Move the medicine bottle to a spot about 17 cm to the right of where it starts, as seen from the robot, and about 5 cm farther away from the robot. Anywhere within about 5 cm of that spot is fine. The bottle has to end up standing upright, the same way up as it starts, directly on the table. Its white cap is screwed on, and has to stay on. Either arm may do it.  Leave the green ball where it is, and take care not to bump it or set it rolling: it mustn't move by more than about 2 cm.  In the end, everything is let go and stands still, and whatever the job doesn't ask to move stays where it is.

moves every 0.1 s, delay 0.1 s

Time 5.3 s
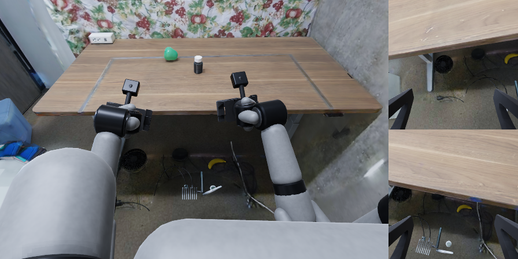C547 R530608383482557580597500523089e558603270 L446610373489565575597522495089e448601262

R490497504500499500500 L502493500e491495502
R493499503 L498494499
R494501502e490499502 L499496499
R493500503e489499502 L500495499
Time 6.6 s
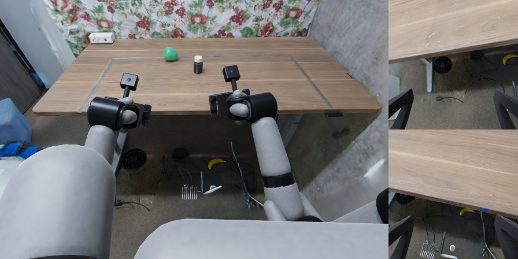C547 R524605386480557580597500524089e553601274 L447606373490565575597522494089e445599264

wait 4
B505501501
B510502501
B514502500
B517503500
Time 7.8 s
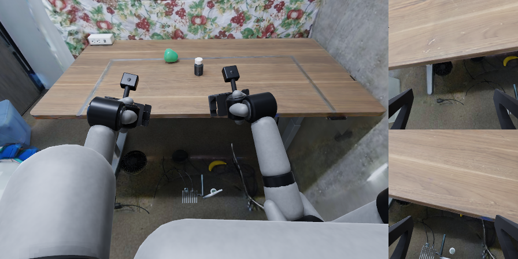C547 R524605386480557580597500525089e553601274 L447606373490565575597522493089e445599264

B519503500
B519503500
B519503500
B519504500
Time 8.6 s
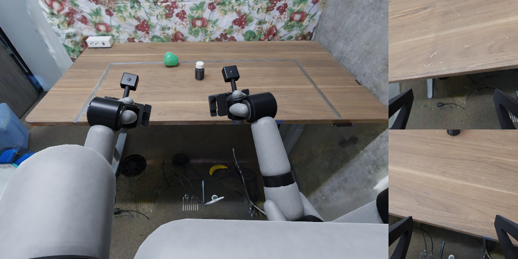C547 R524605386480557580597500525089e553601274 L447606373490565575597522493089e445599264

B519503500
B519503500
B519503500
B519503500
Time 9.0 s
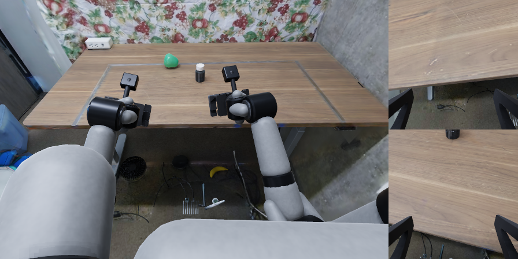C547 R524605386480557580597500525089e553601274 L447606373490565575597522493089e445599264

B519503500
B519503500
B519503500
B518504500
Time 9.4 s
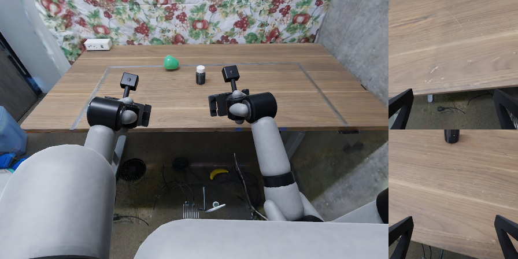C547 R524605386480557580597500525089e553601274 L447606373490565575597522493089e445599264

B518504500
B518504500
B519503500
B519503501
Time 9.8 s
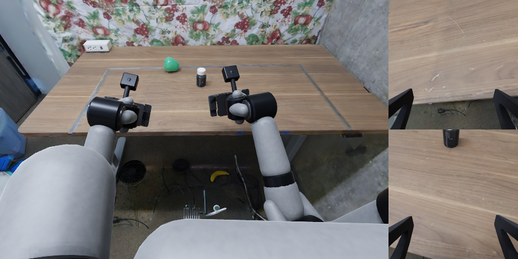C547 R524605386480557580597500525089e553601274 L447606373490565575597522493089e445599264

B519503500
B519503500
B519503500
B519503500
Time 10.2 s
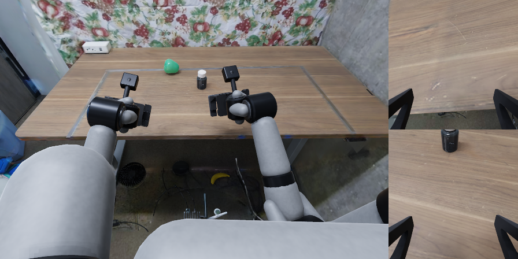C547 R524605386480557580597500525089e553601274 L447606373490565575597522493089e445599264

B519503500
B519503500
B518503500
B518504500
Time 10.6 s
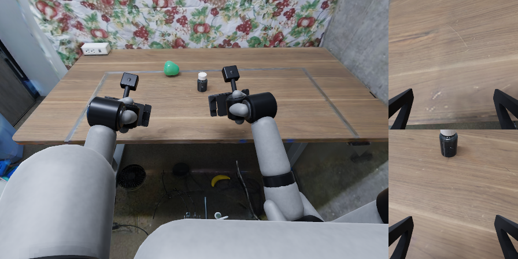C547 R524605386480557580597500525089e553601274 L447606373490565575597522493089e445599264

B518504500
B519504500
B519503500
B519503500
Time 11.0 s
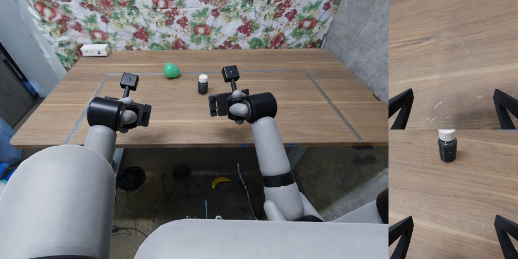C547 R524605386480557580597500525089e553601274 L447606373490565575597522493089e445599264

B519503500
B519503500
B519503500
B519503500
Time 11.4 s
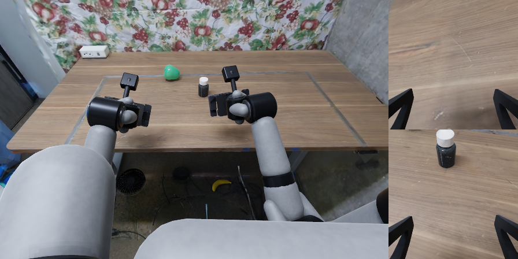C547 R524605386480557580597500525089e553601274 L447606373490565575597522493089e445599264

B518503500
B518503500
B518504500
B519504500
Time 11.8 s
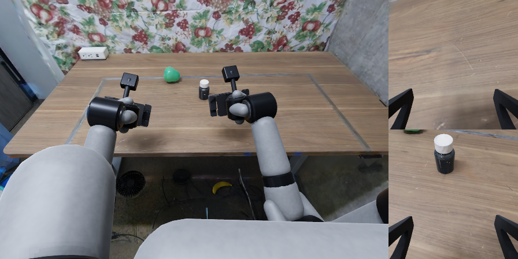C547 R524605386480557580597500525089e553601274 L447606373490565575597522493089e445599264

B519504500
B519503500
B519503500
B519503500
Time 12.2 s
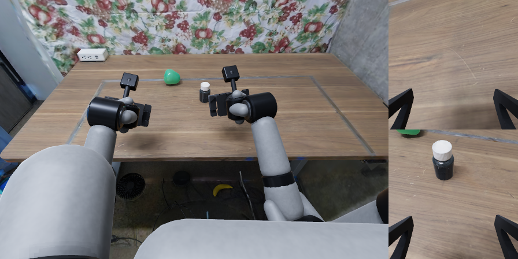C547 R524605386480557580597500525089e553601274 L447606373490565575597522493089e445599264

B519503500
B519503501
B518503500
B518503500
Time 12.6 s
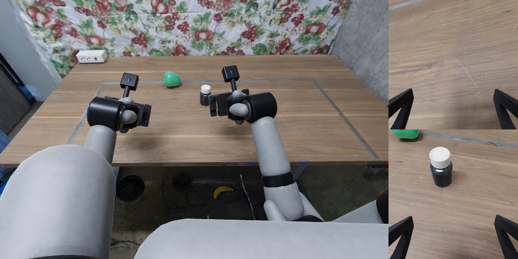C547 R524605386480557580597500525089e553601274 L447606373490565575597522493089e445599264

B518503500
B519503500
B519504500
B519504500
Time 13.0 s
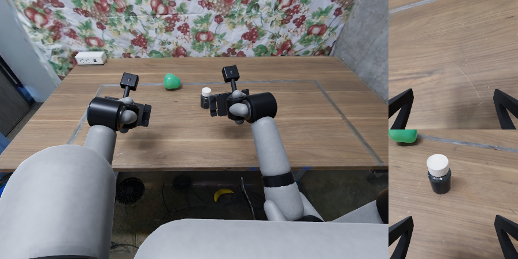C547 R524605386480557580597500525089e553601274 L447606373490565575597522493089e445599264

B519504500
B519503500
B519503500
B514502500
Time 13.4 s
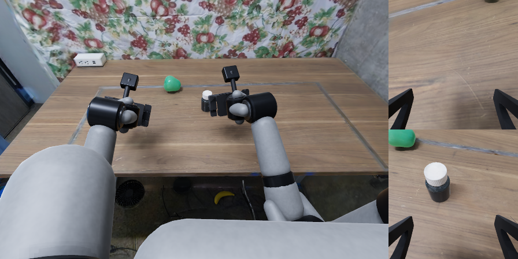C547 R524605386480557580597500525089e553601273 L447606373490565575597522493089e445599263

B509502500
hold
hold
hold
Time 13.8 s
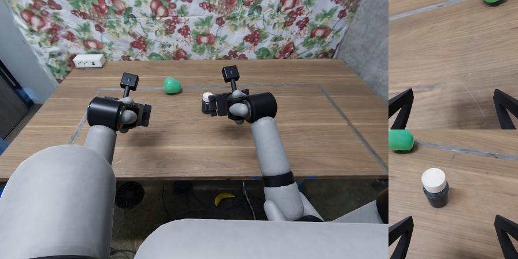C547 R524605386480557580597500525089e553601274 L447606373490565575597522493089e445599264

hold
R493506508
R485511515
R480515521
R479513525
R487508518
